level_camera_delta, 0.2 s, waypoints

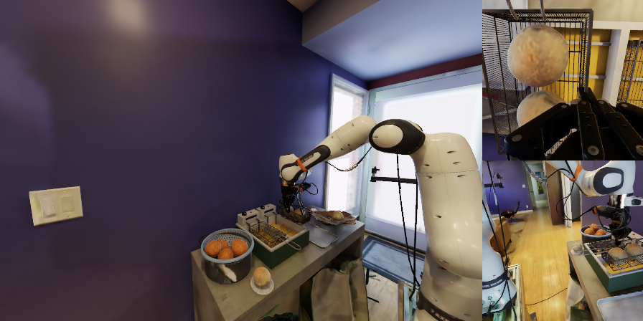R 277 421 909, 6 100 6, -79 8 -60, 4. Camera 637, 0 12 99, 100 1 0

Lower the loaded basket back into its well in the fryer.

R453506498502502495497
